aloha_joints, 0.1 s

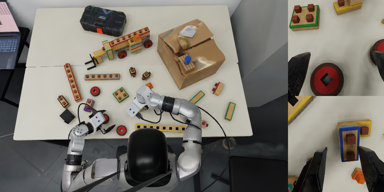R joints -92 -26 76 9 -2 25 81, 287 19 82, -2 8 -100, 67 74 5, 41. L joints 11 50 14 -23 -20 21 -55, 232 182 53, 48 -67 -57, -84 -55 -6, 82. Camera 14 3 1034, 32 0 -95, -2 -100 -1
[0.194, 0.876, 0.236, -0.399, -0.357, 0.374, -0.961, 1.00, -1.613, -0.451, 1.326, 0.152, -0.027, 0.430, 1.409, 0.50]

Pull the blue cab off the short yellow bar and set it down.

[0.194, 0.876, 0.236, -0.399, -0.357, 0.374, -0.961, 1.00, -1.649, -0.381, 1.360, 0.252, -0.037, 0.378, 1.422, 0.49]
